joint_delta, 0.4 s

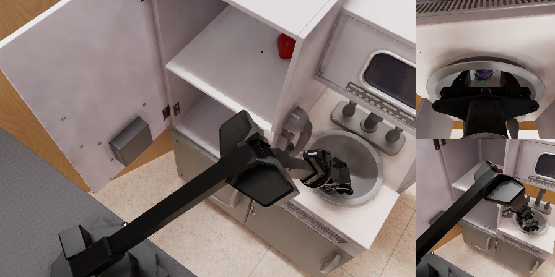R joints -27 61 -8 28 16 -47, 426 -188 76, 45 -7 -89, 11 99 -3, 47. Camera 25 -172 827, 38 29 -88, 61 -80 0

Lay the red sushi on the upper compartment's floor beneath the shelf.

R464297709588511352501
